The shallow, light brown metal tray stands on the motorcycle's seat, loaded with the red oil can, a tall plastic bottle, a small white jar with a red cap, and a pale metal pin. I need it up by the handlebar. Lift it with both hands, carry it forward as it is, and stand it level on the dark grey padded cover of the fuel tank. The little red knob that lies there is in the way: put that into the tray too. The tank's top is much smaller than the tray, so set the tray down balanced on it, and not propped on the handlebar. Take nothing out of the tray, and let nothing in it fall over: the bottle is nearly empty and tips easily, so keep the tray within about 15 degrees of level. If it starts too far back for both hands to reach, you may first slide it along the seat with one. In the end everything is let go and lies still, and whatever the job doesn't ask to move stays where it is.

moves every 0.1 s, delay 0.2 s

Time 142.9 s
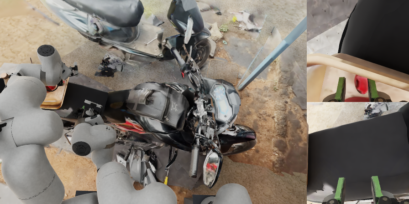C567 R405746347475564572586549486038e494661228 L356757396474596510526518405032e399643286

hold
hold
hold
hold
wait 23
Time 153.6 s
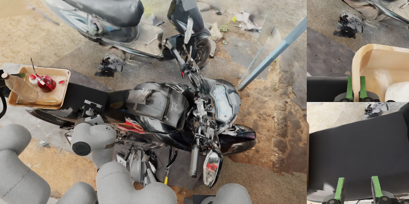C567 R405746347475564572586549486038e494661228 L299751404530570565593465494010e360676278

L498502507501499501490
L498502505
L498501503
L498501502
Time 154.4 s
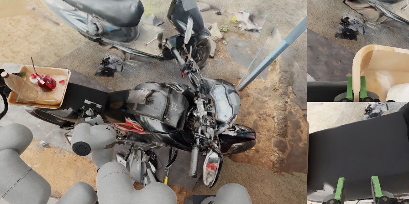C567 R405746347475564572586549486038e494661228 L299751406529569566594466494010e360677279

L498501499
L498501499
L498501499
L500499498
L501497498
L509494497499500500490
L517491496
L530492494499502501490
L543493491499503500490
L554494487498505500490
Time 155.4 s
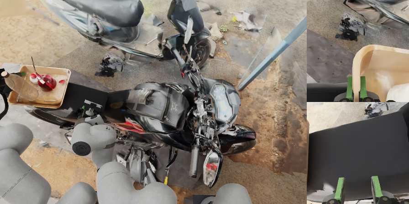C567 R405746347475564572586549486038e494661228 L299751407528569567594468494010e361675279

L560495482497506500490
L562495478496506500490
L562495475496507500490
L560494473496507500490
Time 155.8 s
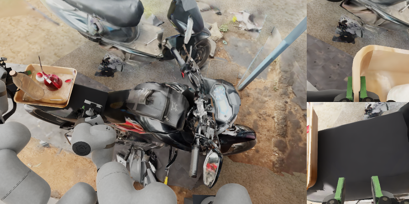C567 R405746347475564572586549486038e494661228 L311751408529568567594468492010e363668279

L556494473497507501490
L546492474497506501490
L541492475497505501490
L536491476497505501490
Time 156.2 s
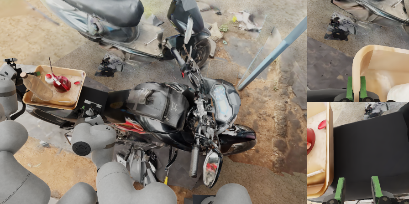C567 R405746347475564572586549486038e494661228 L324752407531569566594468489010e366659277

L532491478498505501490
L530490479498505501490
L525490481498504501490
L523491481498504501490
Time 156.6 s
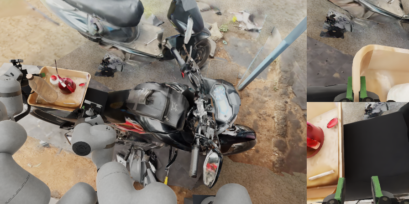C567 R405746347475564572586549486038e494661228 L330753405532570564594468488010e368655276

L521492482499504501490
L522493482499504501490
L522494483499504501490
L521494483498504501490
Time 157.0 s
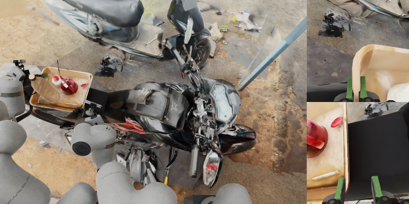C567 R405746347475564572586549486038e494661228 L332753404532570564594469487010e369654276

L520495483498504500490
L518495483498504500490
L517495483498504500490
L517495483498504500490
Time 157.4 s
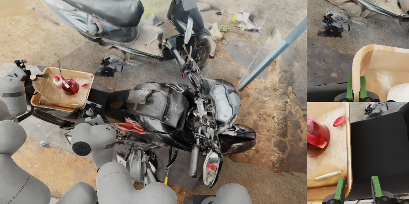C567 R405746347475564572586549486038e494661228 L334753404532570564594469487010e369653276

L517495483498504500490
L517495483498504500490
L517495483498504500490
L515495483498503500490
L512495485499503500490
L509497487
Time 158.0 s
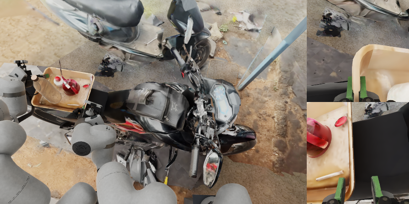C567 R405746347475564572586549486038e494661228 L336753403533570563594469486010e370652275

L506499491
L503500496
hold
L499500503
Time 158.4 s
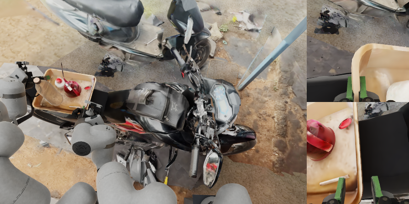C567 R405746347475564572586549486038e494661228 L338752399533571562594470484010e371648273

L499500504
L499500504
R500502503500500501500 L499500504
R501504505500499502500 L499500504
R498513511501498504500 L499499504
R495520516501498505500 L499500504
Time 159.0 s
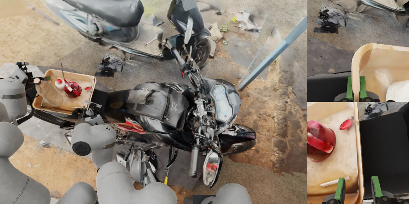C567 R405747347475564572586549486038e494662229 L338752399534571562594469484010e371648273

R490525518501499504500 L499500504
R486528517501500504500 L499500503
R483524514501500503500 L498500503
R482519511500500504500 L498500503
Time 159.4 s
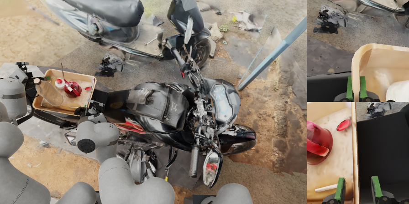C567 R405753352472563572585551488038e493666233 L338752399534571562594469484010e371648273

R485513507500501504500 L498500502
R489507505500501504500 L498499502
R493501503500502503500 L498499502
R495498501499502503500 L497499501
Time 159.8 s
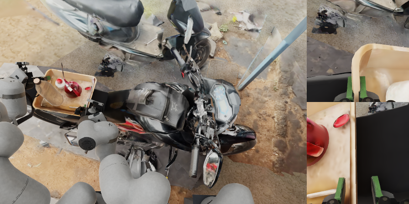C567 R401759354471563572585551490038e491673236 L338752399535570562593468484010e370649273

R496497500499502503500 L497499501
R498497500499503503500 L497499501
R499498500499503503500 L498499501
R500498500499502502500 L498500501
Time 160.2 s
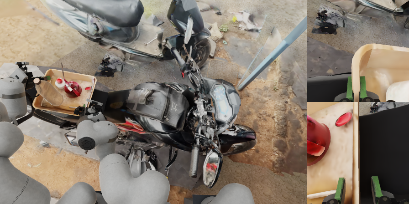C567 R400759355470562573585552490038e491674237 L338752400535570562593468484010e370649273

hold
hold
hold
hold
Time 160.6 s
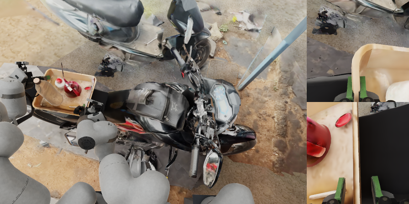C567 R400759355470562572584553489038e491674237 L338752400535570562593468484010e370649273

R499500500500501500462
R498499500500500500462
R498499500500500500462
R498500500500500500478
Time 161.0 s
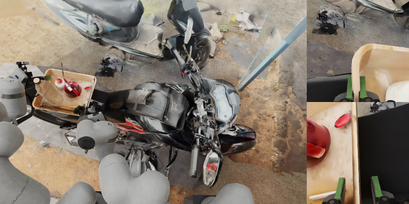C567 R400759355471562573584553488023e491674237 L338752400535570562593468484010e370649273

R499500500500500500491
R499500500500500500491
R499500500500500500491
hold
R500498500 L500498500
R500495500 L500496500
R500488500500500499491 L500491500499499499490
R501480500500500498491 L500485500
R501468500500500497491 L500475499498499498490
R503456500499499496491 L501467499498500497490
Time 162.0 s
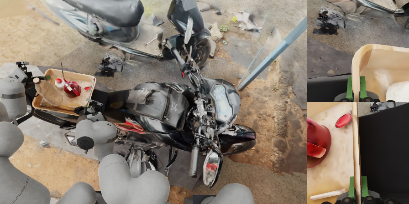C567 R399758355471562573584553487010e491674237 L338752400534570563594468484010e370649273

R505447500499499495491 L503460498498500496490
R507441499499498494491 L504457496497501495490
R507443497498498494491 L504460493496502495490
R508448495498498494491 L505465491496502495490
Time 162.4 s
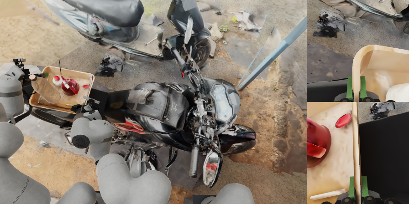C567 R398749356473563573584552486010e492670237 L337744402535569564593466485010e371647272

R508460494498498495491 L505474489495502496490
R508470493498498496491 L505482489495502497490
R507480493498498497491 L505490488495502498490
R507485494498498497491 L505495489495502499490
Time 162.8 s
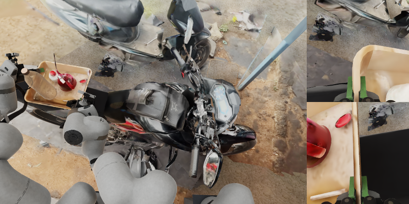C567 R398739356475564573586549486010e494664237 L337735403537567564592464485010e373644271

R507488494498498497491 L505497489495502499490
R507488494498498497491 L505497489495502499490
R507488494498498497491 L505497489495502499490
R507488494499497497491 L505497489495502499490
R507488495499497498491 L504496490496502499490
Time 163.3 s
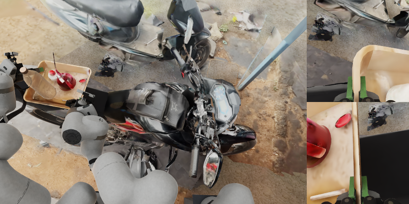C567 R398738356476564572586549486010e495663237 L337734402537568564592463486010e373644271

R506489497 L504496492498502499490
R505492497 L503497495
R503496498 L502500497
L500503498
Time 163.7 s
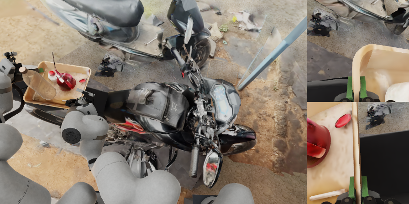C567 R400735355476566571587547486010e496659236 L338733400540569561591461486010e373643270

R499502499 L499504499
R498501500 L497503500
R497500501 L497501501
R497499502 L497500502
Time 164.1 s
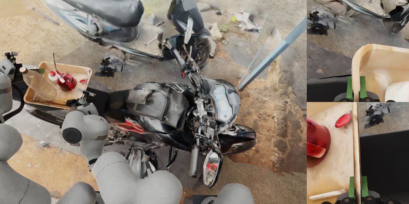C567 R401735354476567571588546486010e497658236 L339734399540569560590460485010e374642270

R497499502 L497499502
R497499502 L497499502
R498497501 L499498502
R500495501 L501497502
R505491498501502500491 L508492502501501502490
R510486496 L515487502501502502490
R518478493501504500491 L525480502501504502490
R524472490501506500491 L533475501501505501490
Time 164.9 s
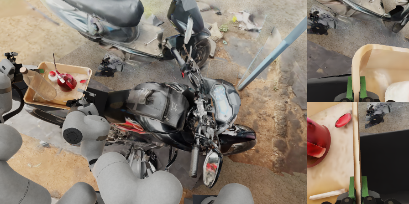C567 R401734354476566571587547487010e497657234 L339732399540569560591461485010e375641269

R532465486501507501491 L543469500500506501490
R537460482500509501491 L550465499500507500490
R538461481500509501490 L552467498500507500490
R537464480499509501490 L552471497500507500490
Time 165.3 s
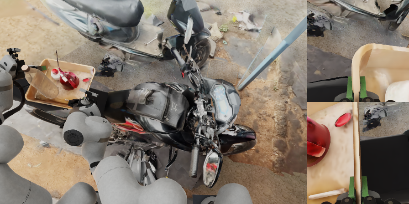C567 R407728352478566572587546484010e499652230 L347725400542570558590462480010e378637268

R535467481500509502490 L549475497499506500490
R534471482500509502490 L548479497499506500490
R533473483501509502490 L548481498500506499490
R533474484501509501490 L548482499500506499490
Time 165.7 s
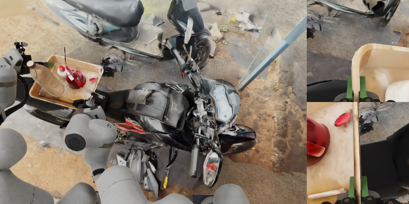C567 R420718346484566573586546477010e505642220 L364715399546570554589463473010e386630264

R523479489501507501490 L534487500500504499490
R523480489501507501490 L534488500500504499490
R525480489501507502490 L537488500500504499490
R529479488502508502491 L543487500501505499490
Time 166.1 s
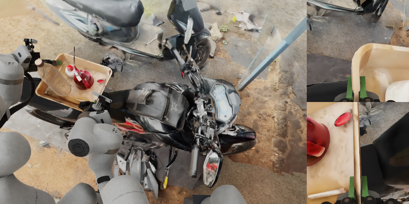C567 R428715342489567573584546471010e509638213 L376711397549571551587463467010e391626262

R523481490502507502490 L535488501501504499490
R524482489502508502490 L537489501501504499490
R525483489502508501490 L539490501501505498490
R529483488502509501490 L544491501501505498490
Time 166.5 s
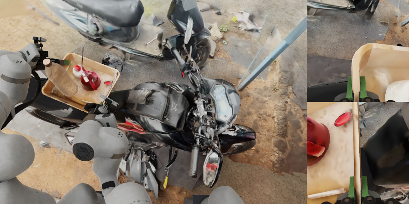C567 R437713338492567574582546467010e513635207 L387709397551572548585464463010e395624261

R522483491502508501490 L536491502501504498490
R523484490502508502490 L537492501502504498490
R524485490503508502490 L539492501502504498490
R528485489503509502490 L545492501502505498490
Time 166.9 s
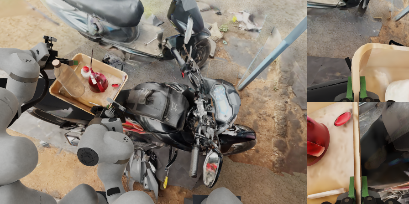C567 R445712334497568573580546461010e516633202 L399709396554572544583463458010e398623260

R523485492503508502490 L537492503502504498490
R523484492503509502490 L539491503503504498490
R524484493504509502490 L540491503503504498490
R527483491504510502490 L544491503503504498490
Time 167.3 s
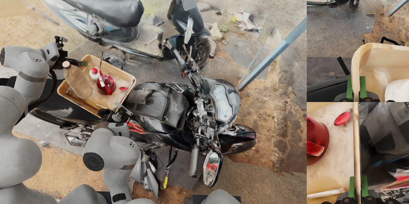C567 R453713330501568573578545457010e520632197 L411710394557573539580463453010e401622260

R522483494504509502490 L537491504503503498490
R523482493505509502490 L539491503503503498490
R524481493505510502490 L540490503503503498490
R528480492506511502490 L545490503503504498490
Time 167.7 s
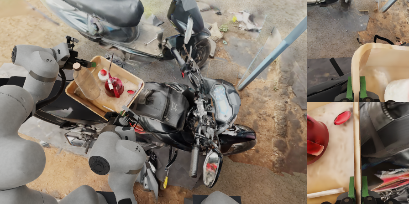C567 R461714327504569572576544453010e523631193 L423710393559573536577463448010e404621260

R523479495506510502490 L538489504503503498490
R524478495507511502490 L539489503503503497490
R525476495508511502490 L541489503503503497490
R529475494508512502490 L545489503502504497490
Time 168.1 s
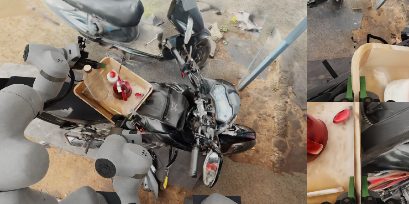C567 R469716323508571570574543448010e527630189 L435711392560573532574464443010e406621261

R524473496509511501490 L538489504502502497490
R526471496510512501490 L540489503502503498490
R526470496510512501490 L541490503502503498490
R529470495511513501490 L546490503502504498490
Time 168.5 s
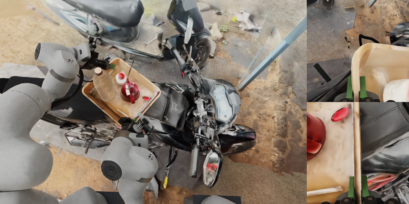C567 R476717320511573568571542443011e530630186 L447711390562573528570463439010e409621261

R525469497511512501490 L539491503502503498490
R526469497511512501490 L541492503502503498490
R528469496510512502490 L543493503501503498490
R530469496510512502490 L548494503501504498490
